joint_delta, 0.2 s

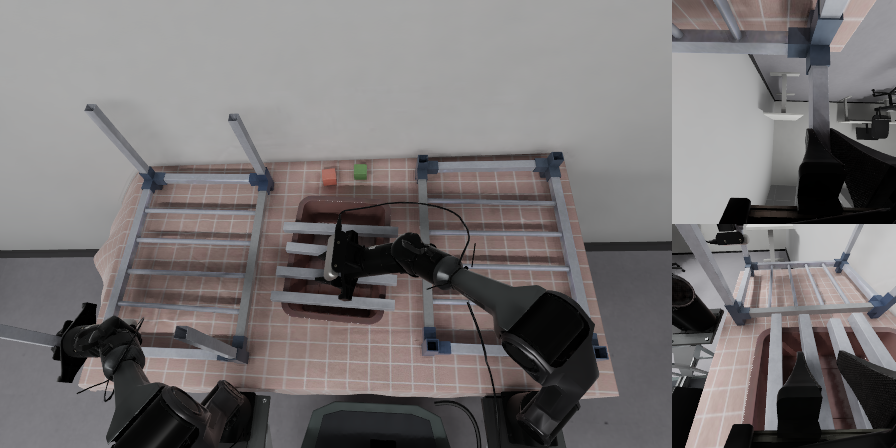R joints 41 108 -67 79 33 -106, 276 102 139, 9 81 -58, 99 -11 1, 44. L joints 54 73 -31 92 29 67, 122 618 178, 6 86 -50, -100 7 -1, 20. Camera 5 -2 941, 42 9 -90, 0 -100 -9

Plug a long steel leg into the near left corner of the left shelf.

R531548461526477487499 L501509507522498476480
